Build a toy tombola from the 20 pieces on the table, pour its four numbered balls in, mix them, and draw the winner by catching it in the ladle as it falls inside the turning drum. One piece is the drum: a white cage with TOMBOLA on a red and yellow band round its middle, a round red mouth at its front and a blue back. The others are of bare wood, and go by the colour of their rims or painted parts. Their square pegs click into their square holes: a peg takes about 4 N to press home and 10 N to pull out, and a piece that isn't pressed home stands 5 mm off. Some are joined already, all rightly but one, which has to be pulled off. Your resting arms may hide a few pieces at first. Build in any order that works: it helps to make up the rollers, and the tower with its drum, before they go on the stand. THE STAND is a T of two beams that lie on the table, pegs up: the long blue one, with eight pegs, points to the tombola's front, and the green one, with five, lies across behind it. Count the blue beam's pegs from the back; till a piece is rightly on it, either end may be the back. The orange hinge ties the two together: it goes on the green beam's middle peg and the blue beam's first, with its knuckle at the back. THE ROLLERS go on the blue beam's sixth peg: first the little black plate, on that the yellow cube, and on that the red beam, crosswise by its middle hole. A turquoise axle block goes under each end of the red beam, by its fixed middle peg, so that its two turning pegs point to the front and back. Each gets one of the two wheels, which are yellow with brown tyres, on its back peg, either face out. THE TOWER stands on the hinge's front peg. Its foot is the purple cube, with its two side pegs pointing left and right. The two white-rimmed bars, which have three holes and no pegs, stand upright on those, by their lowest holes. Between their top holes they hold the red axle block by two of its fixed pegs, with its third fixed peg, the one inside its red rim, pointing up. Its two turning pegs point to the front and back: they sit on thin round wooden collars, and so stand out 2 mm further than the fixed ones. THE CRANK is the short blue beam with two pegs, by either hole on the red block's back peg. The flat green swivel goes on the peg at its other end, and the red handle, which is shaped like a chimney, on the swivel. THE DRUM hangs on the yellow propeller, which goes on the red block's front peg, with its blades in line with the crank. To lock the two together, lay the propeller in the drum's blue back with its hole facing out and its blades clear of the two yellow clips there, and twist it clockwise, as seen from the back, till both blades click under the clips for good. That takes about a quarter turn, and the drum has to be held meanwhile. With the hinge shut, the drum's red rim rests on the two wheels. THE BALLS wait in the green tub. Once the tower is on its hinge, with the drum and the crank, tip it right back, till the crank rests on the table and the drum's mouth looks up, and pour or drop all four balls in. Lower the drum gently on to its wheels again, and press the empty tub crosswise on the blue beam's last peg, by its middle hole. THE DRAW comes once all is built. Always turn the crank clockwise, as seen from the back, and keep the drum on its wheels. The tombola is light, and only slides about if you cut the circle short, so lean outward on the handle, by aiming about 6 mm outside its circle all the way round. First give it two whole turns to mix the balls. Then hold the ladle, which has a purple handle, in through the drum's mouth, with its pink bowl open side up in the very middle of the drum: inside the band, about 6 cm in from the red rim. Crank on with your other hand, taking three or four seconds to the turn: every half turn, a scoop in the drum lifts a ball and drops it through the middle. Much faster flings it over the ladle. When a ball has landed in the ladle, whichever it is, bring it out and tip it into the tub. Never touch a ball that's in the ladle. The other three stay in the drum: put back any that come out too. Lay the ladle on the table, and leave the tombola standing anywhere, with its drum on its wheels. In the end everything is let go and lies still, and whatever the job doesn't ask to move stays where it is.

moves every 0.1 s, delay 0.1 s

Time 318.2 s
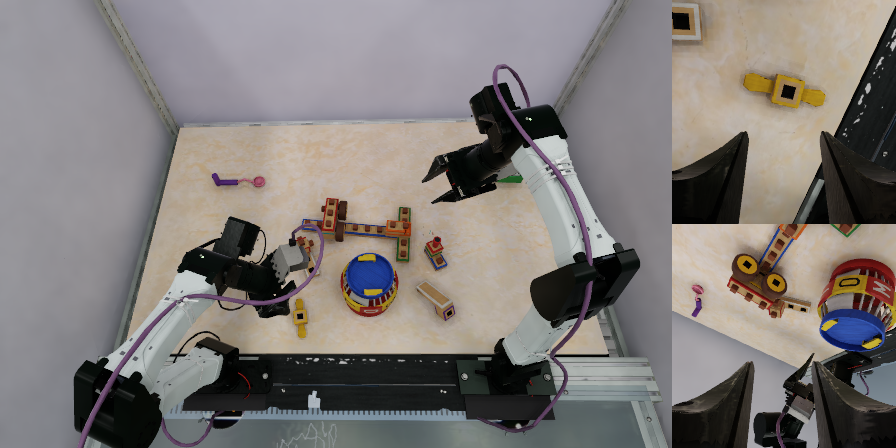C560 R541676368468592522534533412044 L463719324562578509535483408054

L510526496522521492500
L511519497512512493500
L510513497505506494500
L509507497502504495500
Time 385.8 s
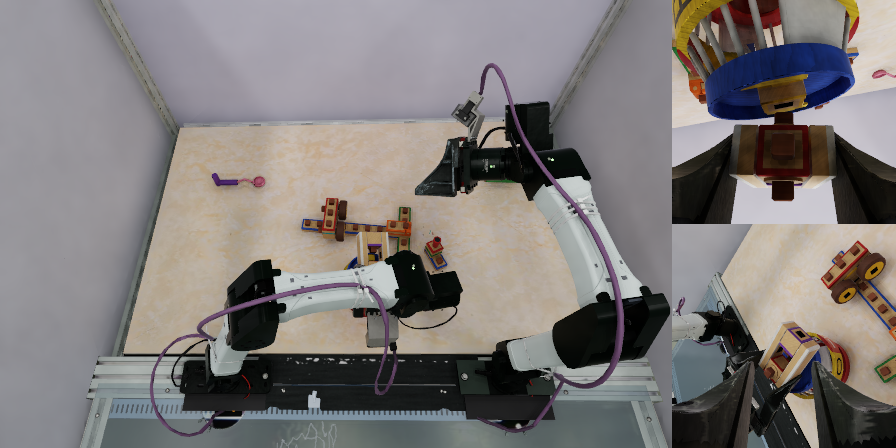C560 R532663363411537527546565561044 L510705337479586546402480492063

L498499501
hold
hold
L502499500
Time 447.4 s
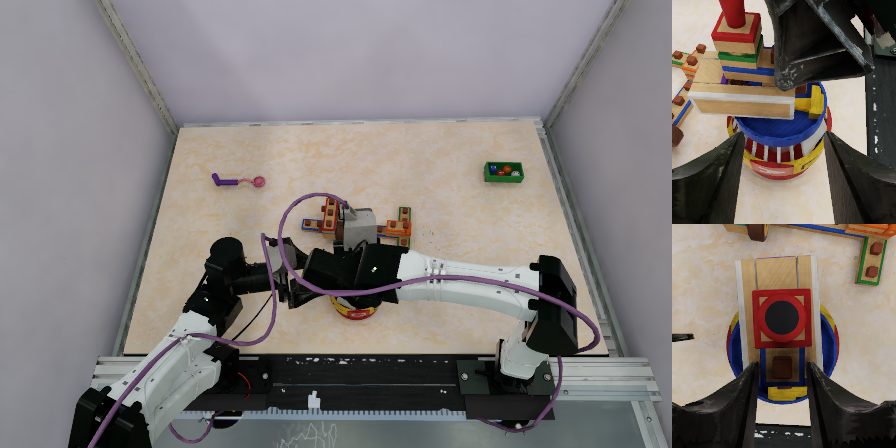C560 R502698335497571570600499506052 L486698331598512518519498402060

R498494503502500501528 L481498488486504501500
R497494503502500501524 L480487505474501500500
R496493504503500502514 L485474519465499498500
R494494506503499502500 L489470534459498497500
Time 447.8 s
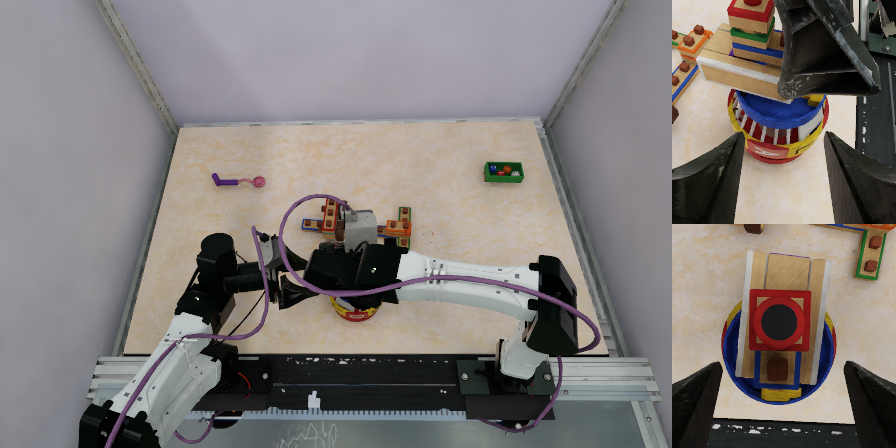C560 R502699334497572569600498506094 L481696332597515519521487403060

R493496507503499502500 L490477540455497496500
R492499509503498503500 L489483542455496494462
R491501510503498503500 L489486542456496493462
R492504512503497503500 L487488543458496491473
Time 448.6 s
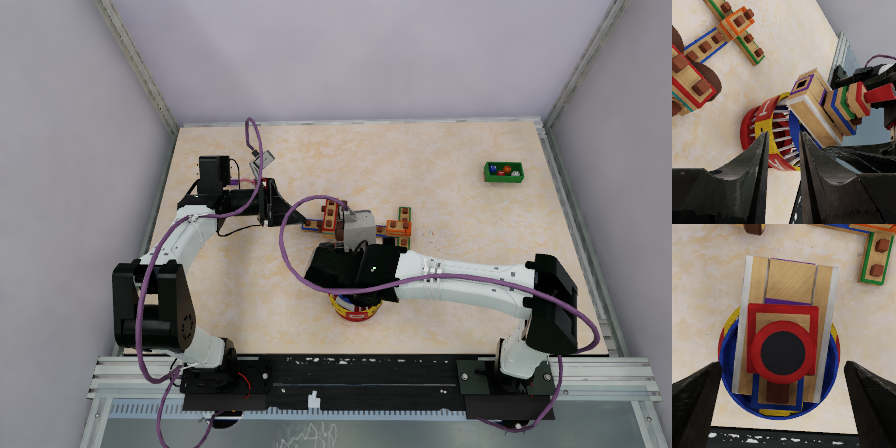C560 R502703336496573569600498507095 L473693367595524518530422445022

R492501512504496504500 L478506544462495487500
R493501511503496503500 L478506537469496487500
R493498511503497504500 L480504532475496488500
R493494511504498504500 L486499518484498490500
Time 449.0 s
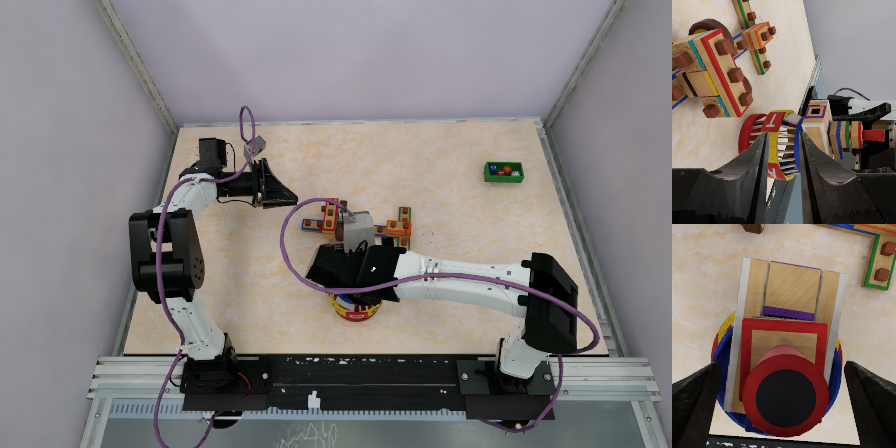C560 R502706338495573568599497510095 L467700383595524518528407476022

R495495509504499504500 L491493510491499492500
R495493507504499503482 L495487504496501493500
R496491507503499503482 L496485501498501493500
R495490507503499504480 L496486500498501494500
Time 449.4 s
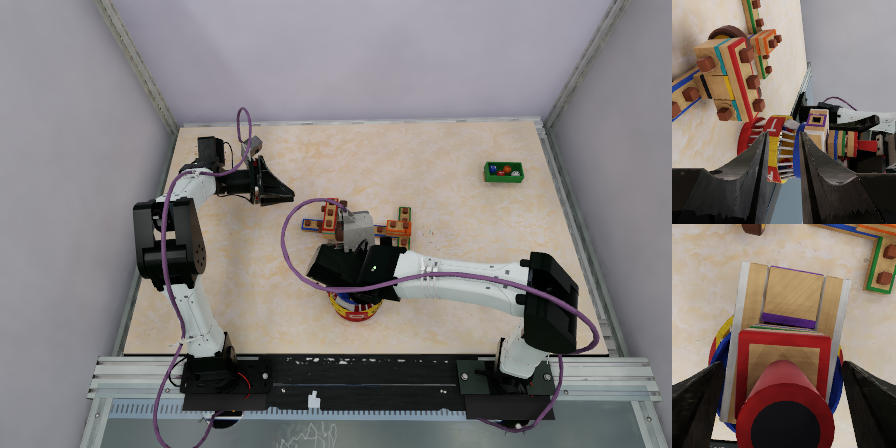C560 R502708339495573568599497511084 L465703387595523519526405484022

R495490506503500504492 L496488498497501494500
R495490506504500504495 L496488499498501494500
R496490506504500503500 L496488499498501494500
R497490506504500503500 L496489499499501494500
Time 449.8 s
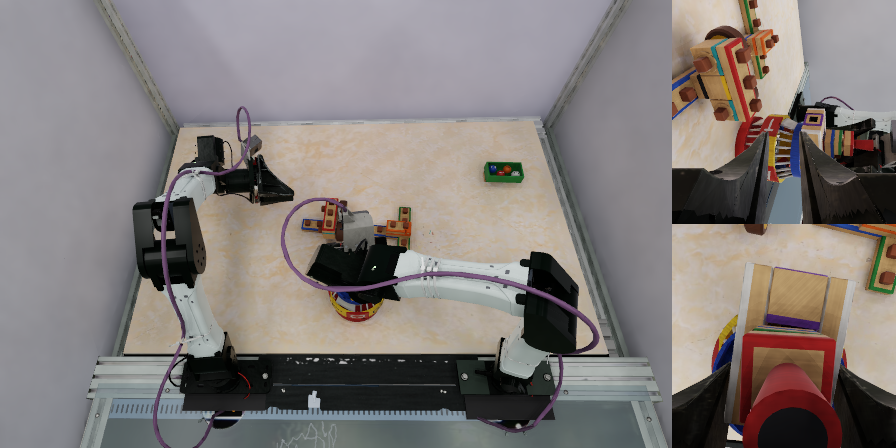C560 R502708339494573568599498511071 L465702387596522519525404485022

R498491506504500502500 L498492499499501496500
R499492505503500502479 L500496498499501497500
R499495504503500501479 L501499499
R499497503502501500485
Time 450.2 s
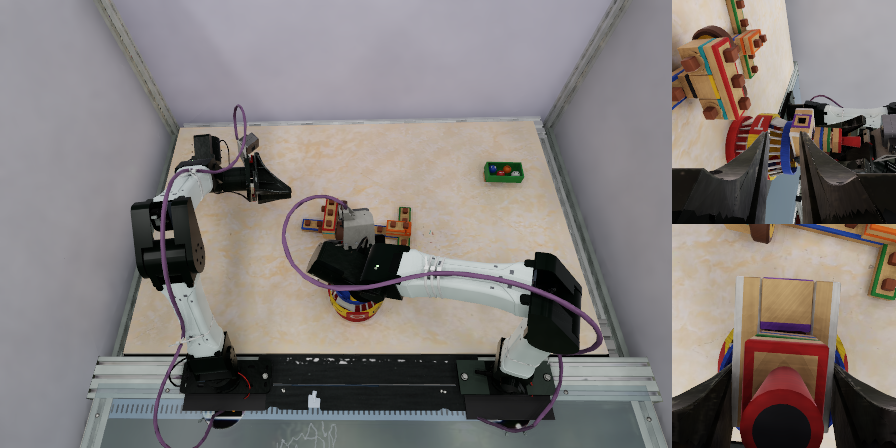C560 R501706340492572569599500512065 L464699387597518518520403486022

R499497502502501500486
R499498502502501500486
R499498502501501500486
R499498502
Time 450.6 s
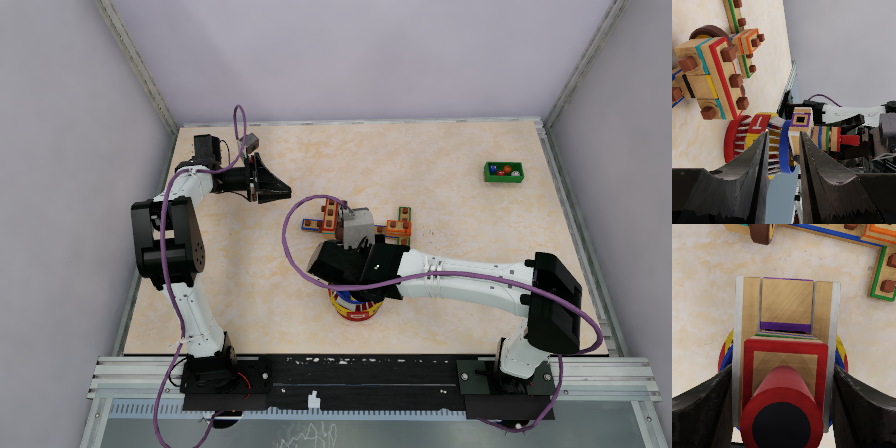C560 R501706340492572569599500512065 L464699387597517517520403486022

R499498502
R499498501
R499498501
R499498500
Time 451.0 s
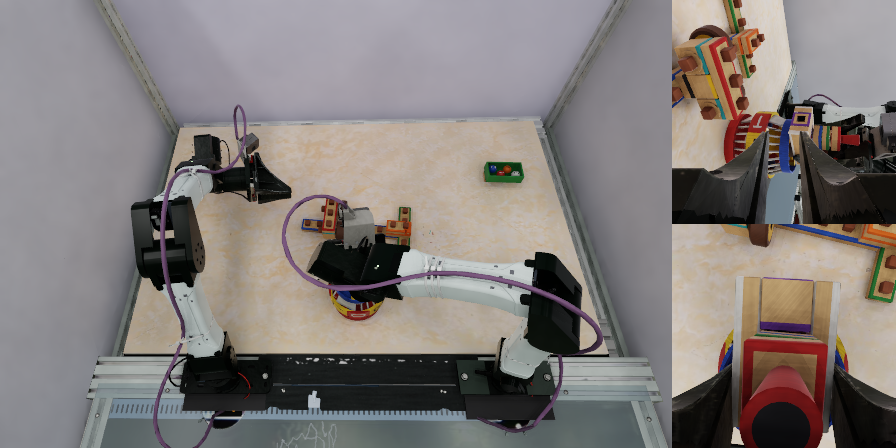C560 R501706340492571570599499511065 L464699387597517517520403486022

R498499500
hold
hold
hold
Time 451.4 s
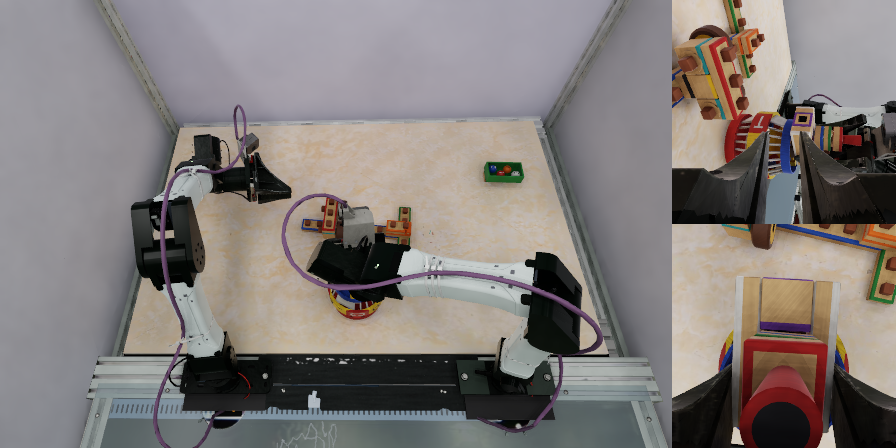C560 R501705341492571570599500511065 L464699387597517517520403486022

R501502499
R501503499
R501502500
R500502500
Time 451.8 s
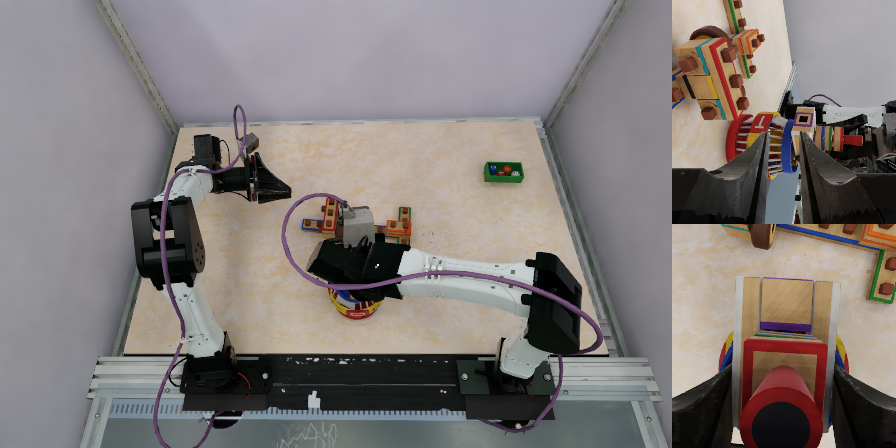C560 R501705340492571570599500511065 L464699387597517518520403485022

hold
R500501500500500500514
R500499500500500500509
R500498499501503500508
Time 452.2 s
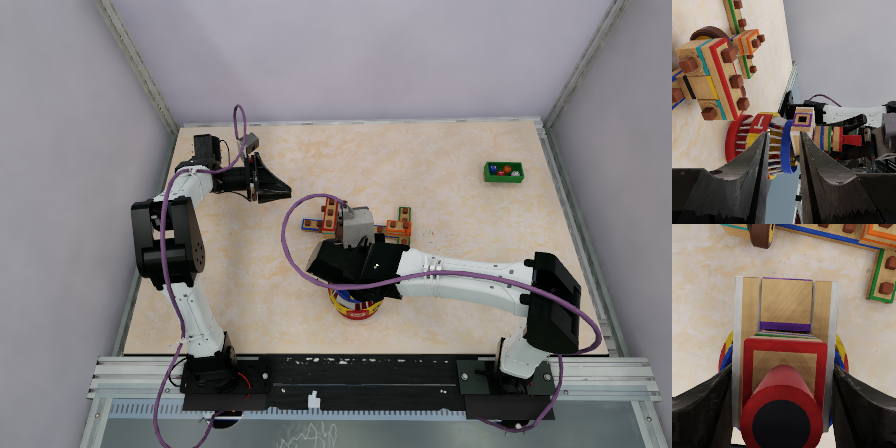C560 R501705341493571570599500511070 L464699387597517518520403485022

R500500497501505499500
R503504496500505498500
R504508495499505497500
R505510493498502496495
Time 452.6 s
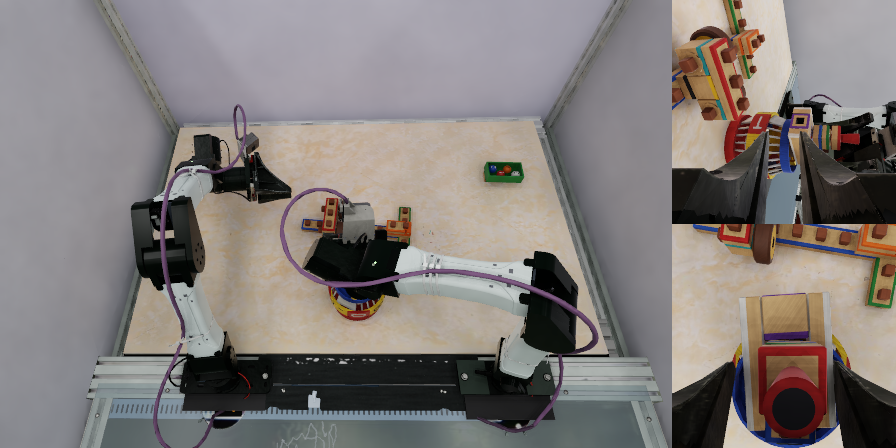C560 R500702342495568573600502505074 L464699387597517518520403485022

R504509493498501497495
R504508493497500497500
R502508493497499497500
R502508494497499497500
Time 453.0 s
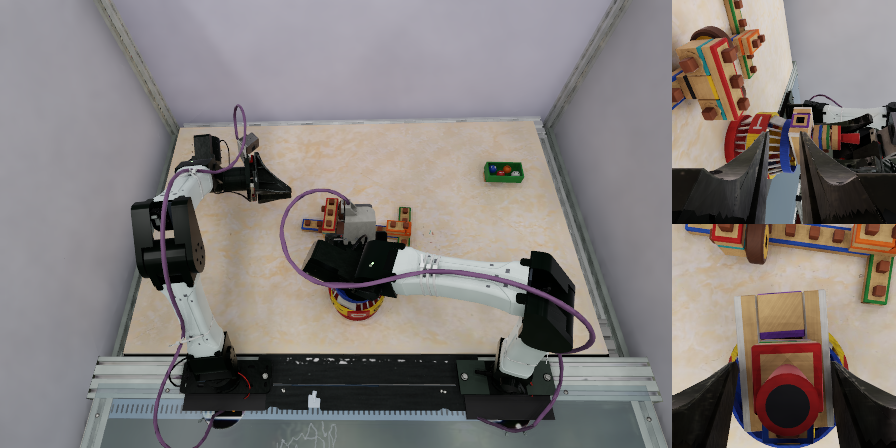C560 R501703342497568573600501503069 L464699387597518518520403485022

R501507495498499498500
R501505497498499499480
R501503498498499500480
R500503498499499500486
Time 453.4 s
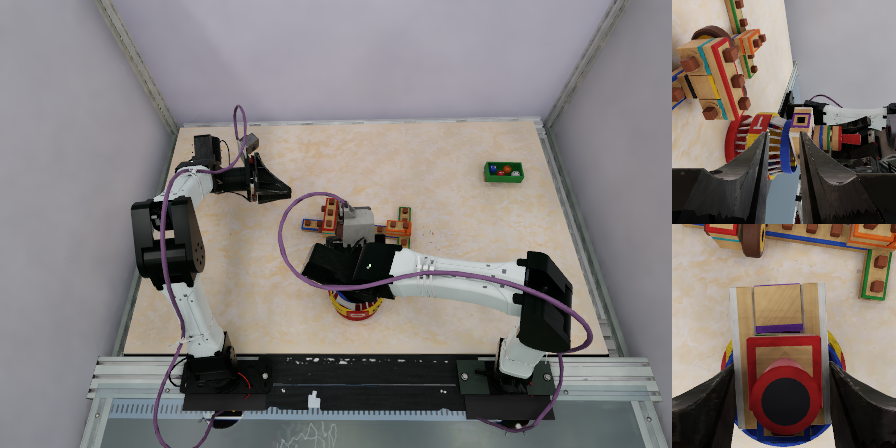C560 R501704341498569573600499503064 L464700387597518518520403486022

R500503498499499500486
R500502498499499500486
R500502498
R500502498
R500502498
R500502498
R500502498
R500502498
R500502498
R500502498
R500502499
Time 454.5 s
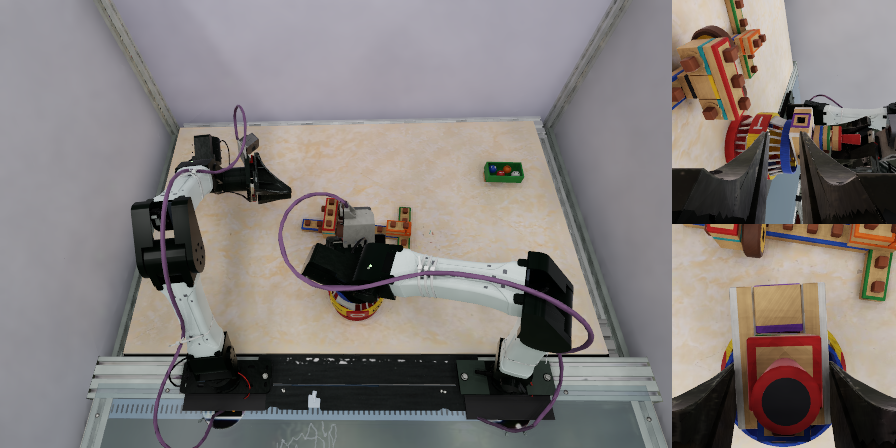C560 R501704341498569573600499503064 L464700387597518518520403486022

R500502499
R500502499
R500502499
R501502499
R503499499499500498490
R505496499
R507488497498500496490
R509480494496500495490
R509468494490503498490
R507458498487507503490
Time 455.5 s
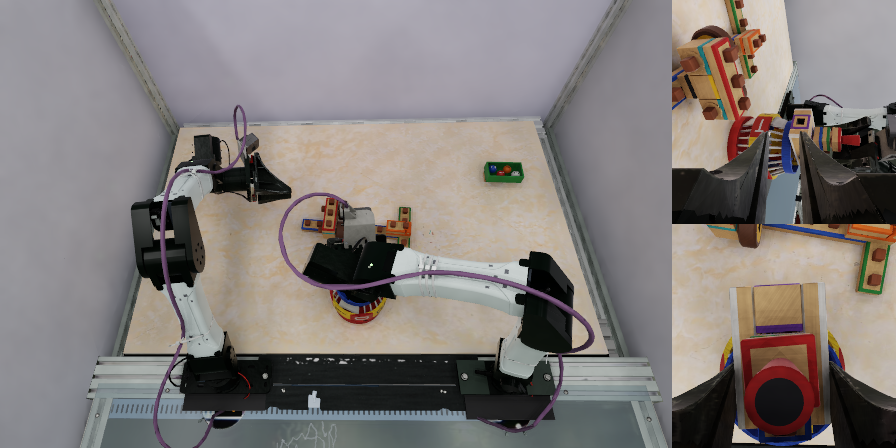C560 R503703339499572569600497505064 L464700387597518518520403486022

R502463508483514511490
R503474515479521517490
R506488520477525517490
R505495519476525517490
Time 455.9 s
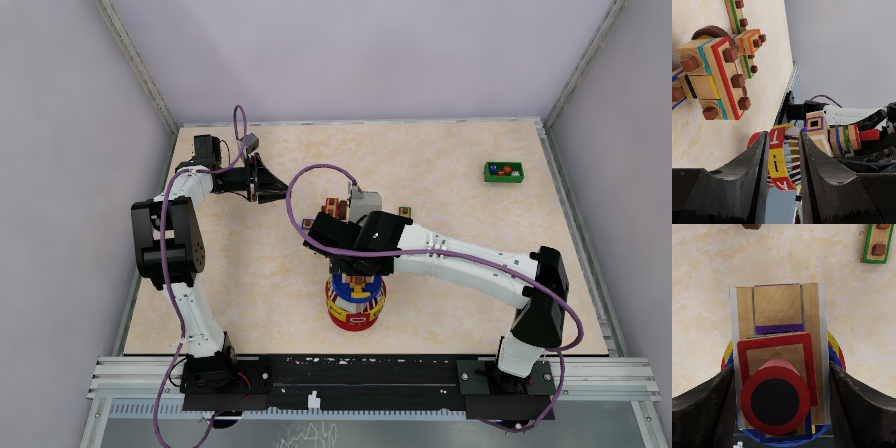C560 R503696340498587550599508491064 L464700387597518518520403486022

R501495518477525518490
R499492517478525519490
R498489519478526520490
R498488520479526520490
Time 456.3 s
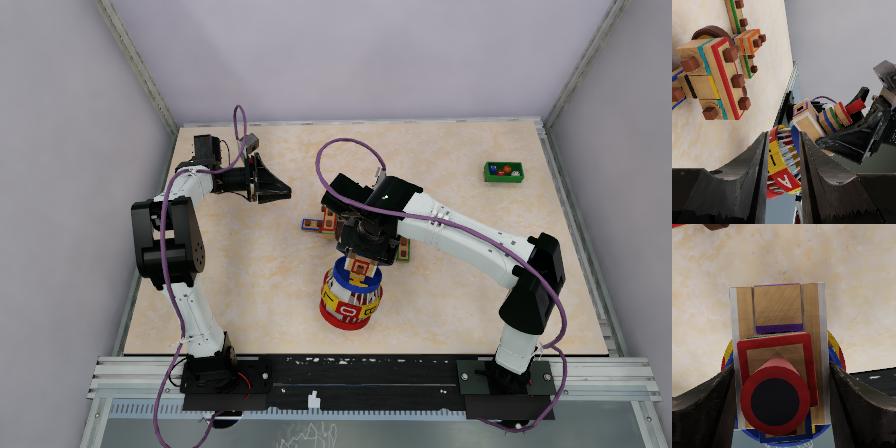C560 R506699344496595529593514467064 L464700387597518518520403486022

R498488522479526520490
R498489522479526520490
R497488524480526521490
R497487525480526522490
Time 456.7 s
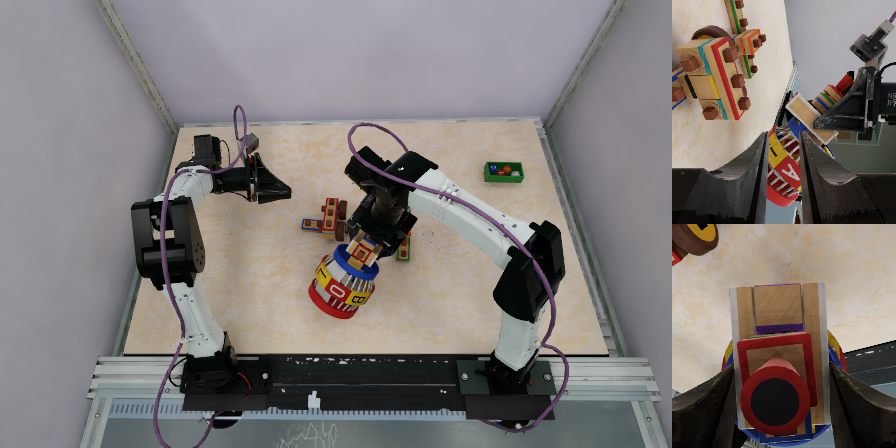C560 R508701350486599509579517441064 L464700387597518518520403486022

R497486526481526522490
R498488528481526522490
R499490529481525523490
R501493529481525523490
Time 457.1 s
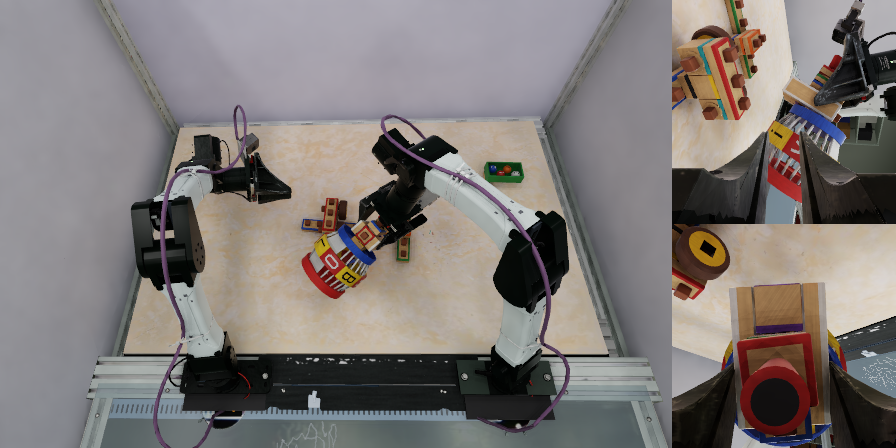C560 R511701357470595496558514420064 L464700387597518518520403486022

R503493530481524523490
R504492530482524524490
R505490531483523525490
R508489531483523525490
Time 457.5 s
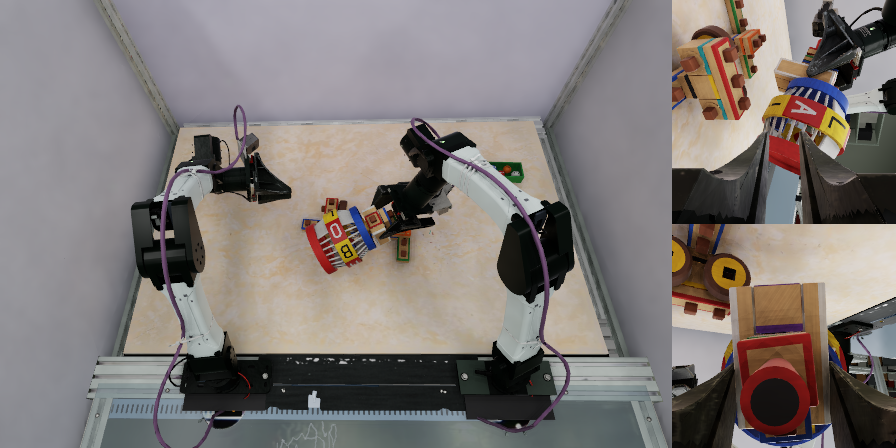C560 R515704364453587488534505406064 L464700387597518518520403486022

R511487531483522526490
R513486532484522527490
R516486531485521527490
R518486531486521527490
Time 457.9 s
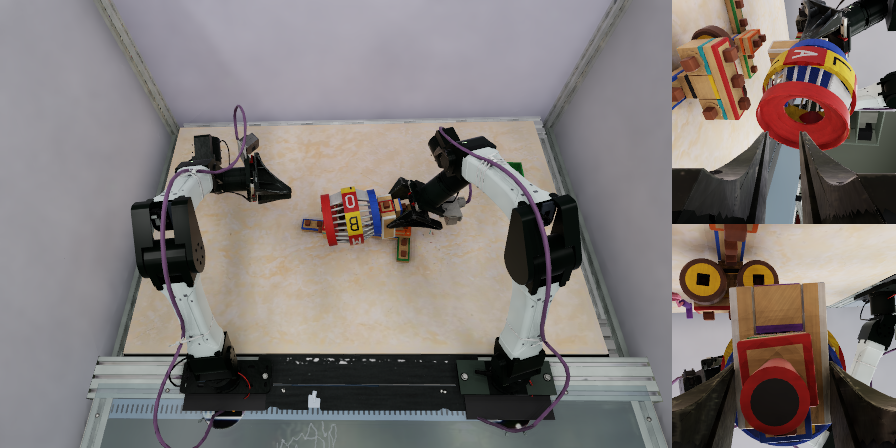C560 R522706372436575487511493401064 L464700387597518518520403486022

R519491529488519525490
R520496527490517523490
R513501519495511516490
R505504512498505511490
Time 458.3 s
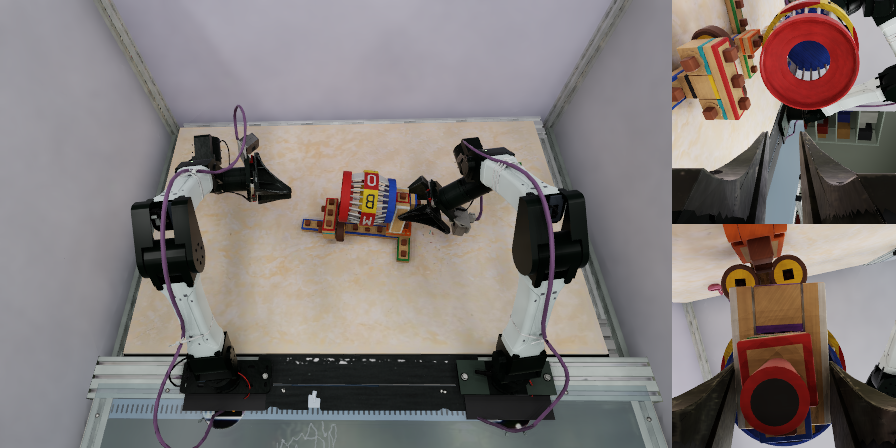C560 R530710378423563492494480402064 L464700387597518518520403486022

R499498507500502508490
R497494505499501506490
R498492504499501505490
R498492504499501505490
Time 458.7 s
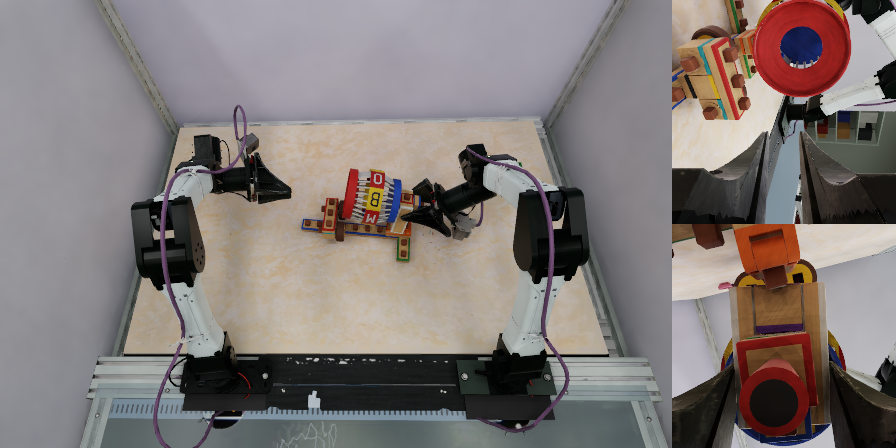C560 R531713379420560493492478403064 L464700387597518518520403486022

R498491504499501505490
R498491504499501505490
R498491504499501505490
R498492503499501505490
R499492503499501504490
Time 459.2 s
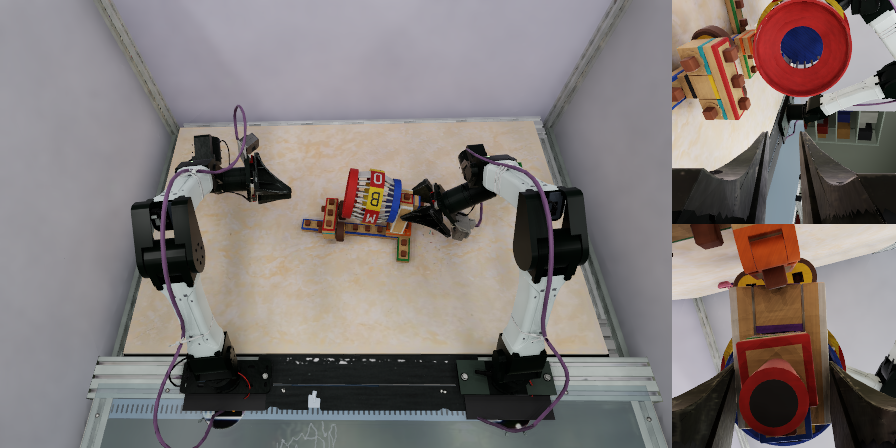C560 R531713379419559493492477403064 L464700387597518518520403486022

R499492503500501503490
R499492503
R499493503
R500494503
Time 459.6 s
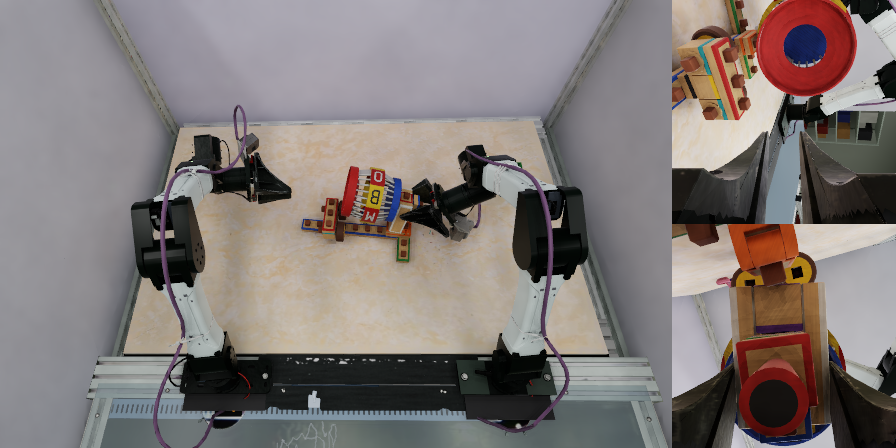C560 R530712379418556493492476403064 L464700387597518518520403486022

R500495503
R500496502
R500498501
hold
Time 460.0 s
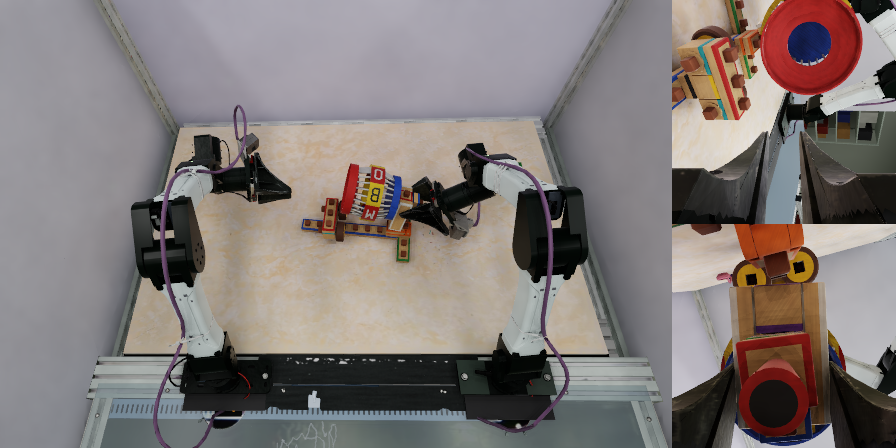C560 R530711380417556493492477403064 L464700387597518518520403486022

hold
R500501500
R499503500501500500490
R499504499
R499505499
R499506499
R499507498
R499508497
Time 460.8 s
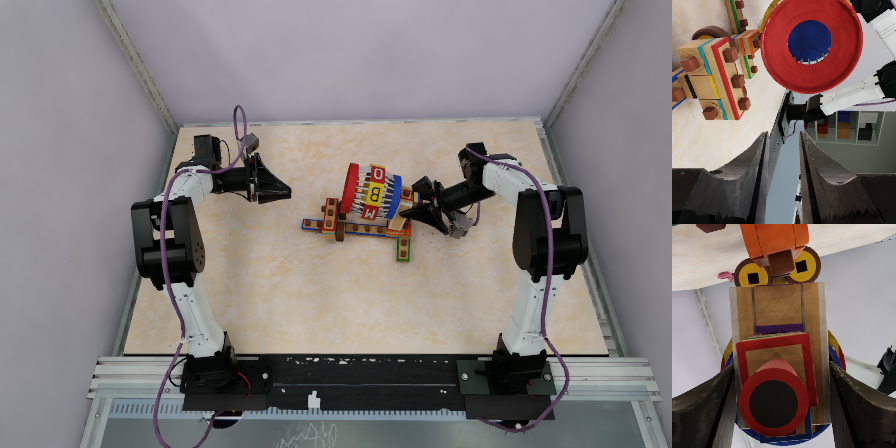C560 R530711381417556494492478403064 L464700387597518518520403486022

R499509496
R499509496
R499509495
R499508495
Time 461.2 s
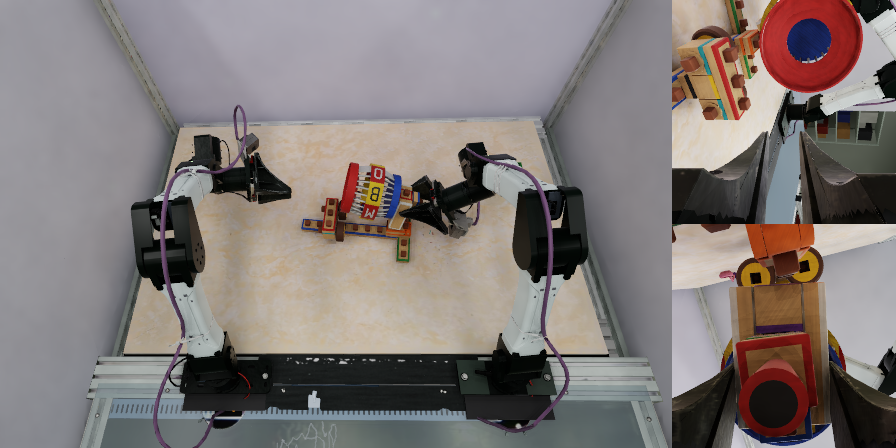C560 R530712381417556495491478403064 L464700387597518518520403486022

R499508495
R499508495
R499507495
R499504497
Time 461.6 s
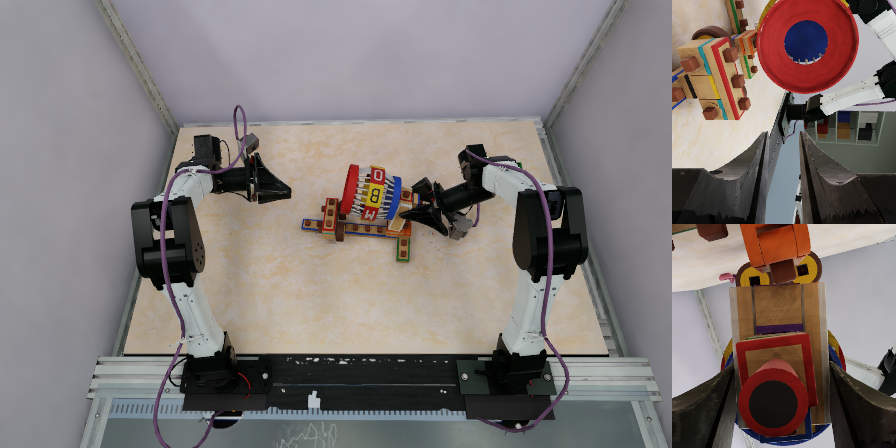C560 R530713380417556494491478403064 L464700387597518518520403486022

R499502499
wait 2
R499500499
R498500498
R497500497
R497500496
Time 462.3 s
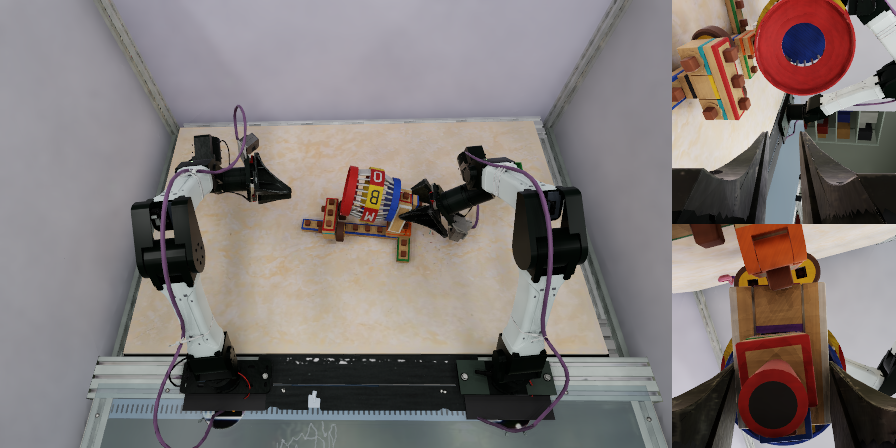C560 R530713380417556494491477403064 L464700387597518518520403486022

R497501496
R497501496
R497502495
R498503495
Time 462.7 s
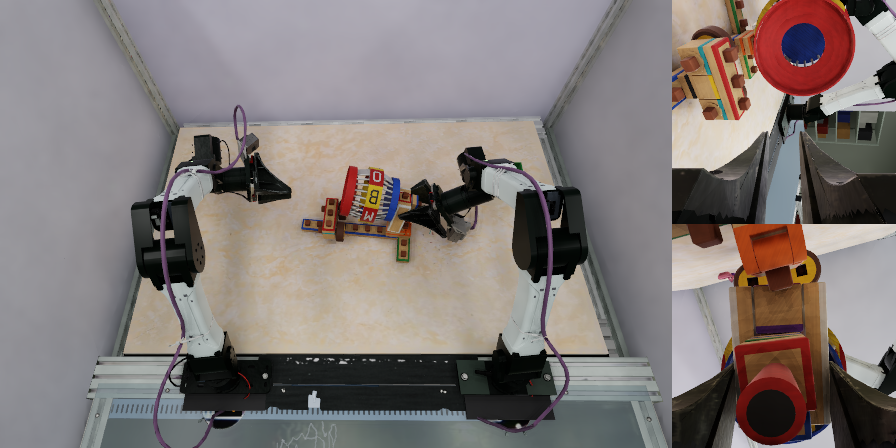C560 R529713380416554495491477403064 L464700387597518518520403486022

R498503495
R498503495501499497490
R498503495501499497490
R499503495500499497490
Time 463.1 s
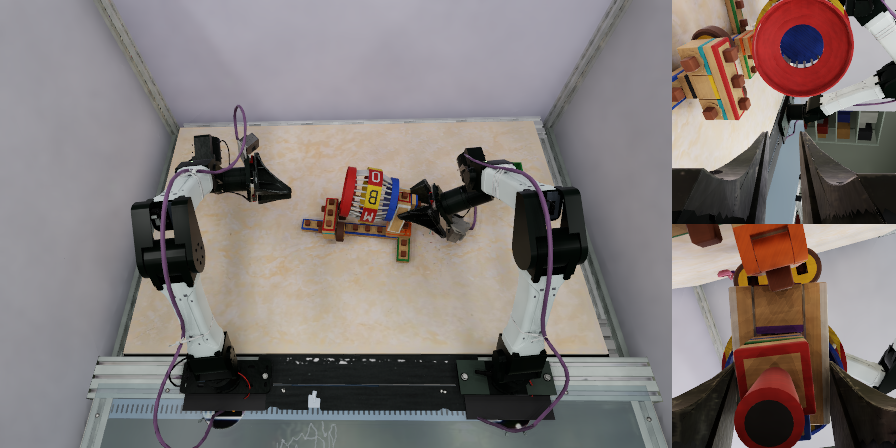C560 R529713380416553495491477403064 L464700387597518518520403486022

R499503495500499496490
R500503495499499496490
R501503496500499497490
R502503497499500497490
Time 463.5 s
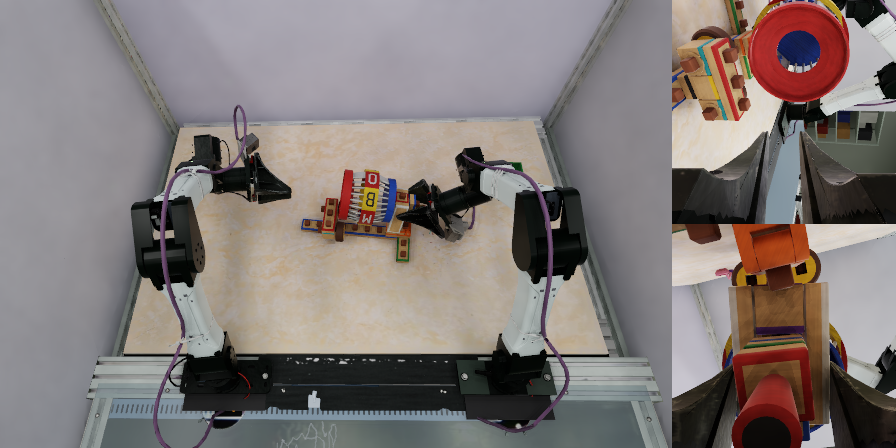C560 R528713380416554495492478403064 L464700387597518518520403486022

R503502499
R503502499
R503502499
R503502499
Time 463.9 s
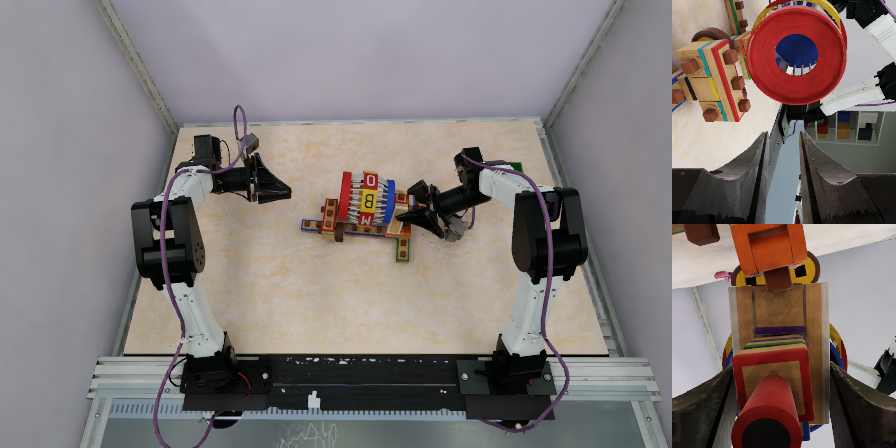C560 R528713379416555495492479403064 L464700387597518518520403486022

R503502499
R503502499
R503502499
R503502500
R502502500
R502502500
R502502500
R502502499
R501502499
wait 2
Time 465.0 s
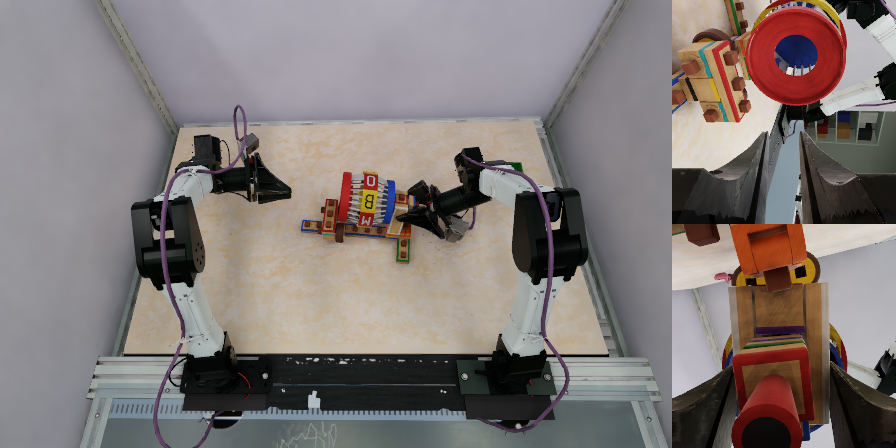C560 R528713379417555495492479403064 L464700387597518518520403486022

hold
R500504503506503498490
R500506506513507497490
R501511502513506492490
R502514501511505487490
R499515504510503484490
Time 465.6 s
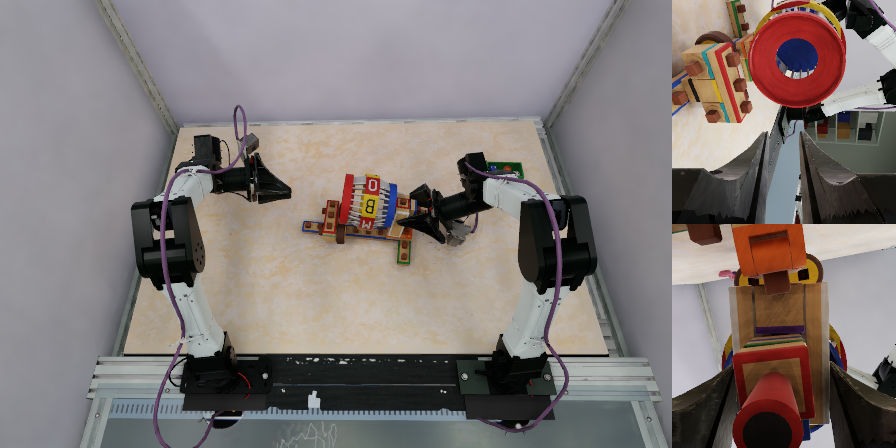C560 R529714377418557501488485402064 L464700387597518518520403486022

R498516504510503483490
R500521502506503485490
R502526500502502489490
R506530499497503490490
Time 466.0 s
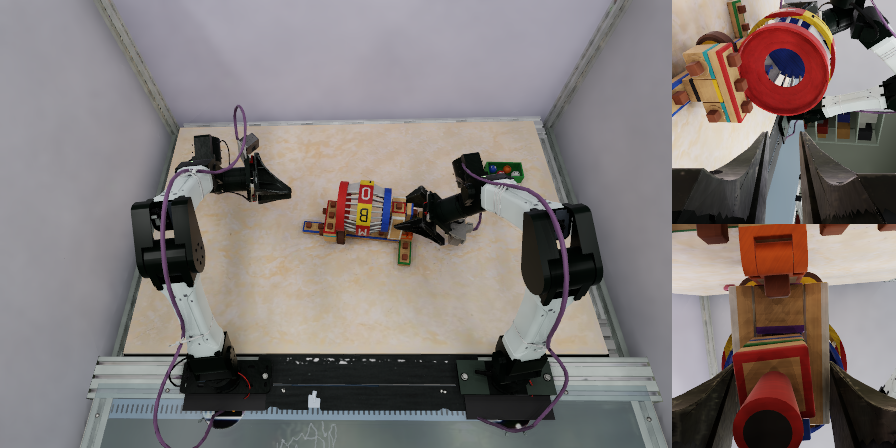C560 R528715375425566506487495401064 L464700387597518518520403486022

R508535497494503490490
R508535498494503490490
R508535498494503490490
R508535497494503490490
R508535497494503490490
R504521501497502494490
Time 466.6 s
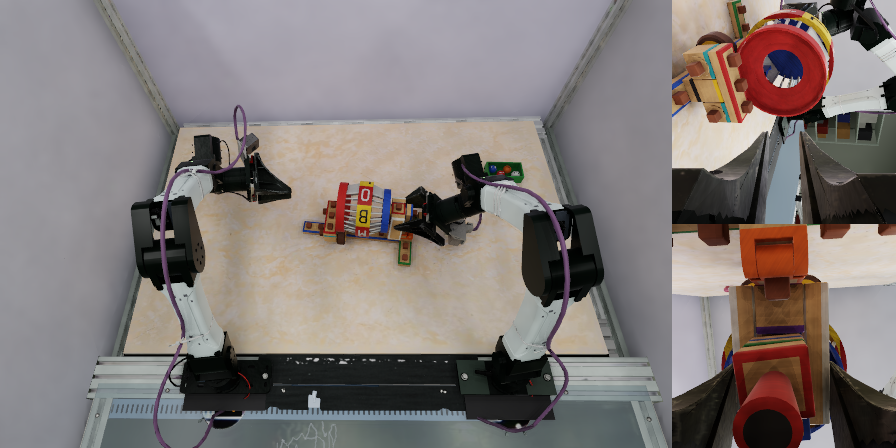C560 R528715375425566507487496401064 L464700387597518518520403486022

R499508504500501498490
R498503506501501500490
R496497507503500502490
R496498507503500502490
R496498507503501501490
R496498507
R496499507
R496498507
R496498507
R497499507
R497499506
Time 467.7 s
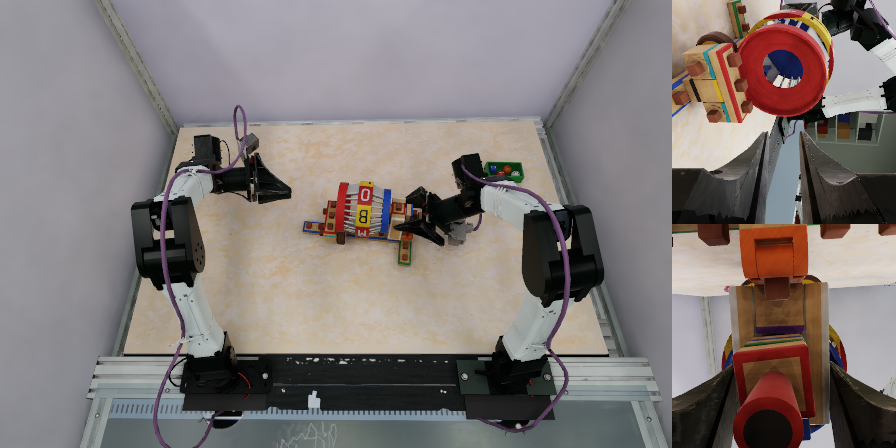C560 R528715375425566507487495401064 L464700387597518518520403486022

R497499506
R497499506
R498499505
R498499505
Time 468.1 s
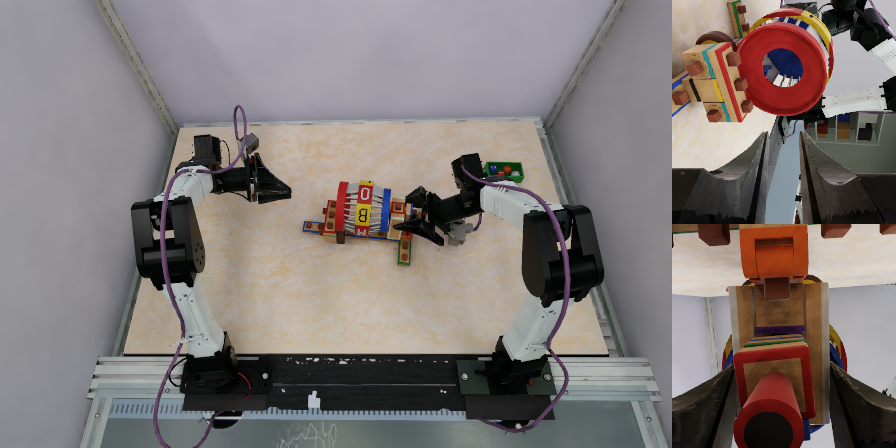C560 R527715376425566507486495401064 L464700387597518518520403486022

R499499504
R499499503
R499499503
R500499503
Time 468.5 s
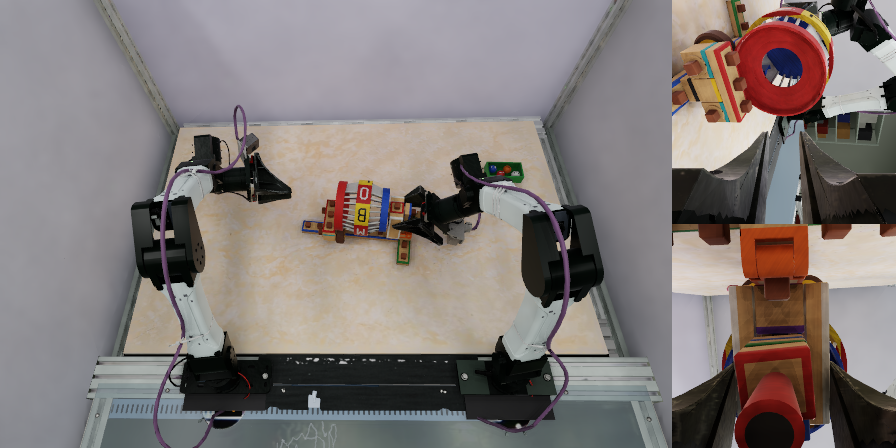C560 R527715376425566508486497401064 L464700387597518518520403486022

R500499502
R500499502
R500499502
R501499502
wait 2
R500499501500500501528
R500500499500500500528 L500501499
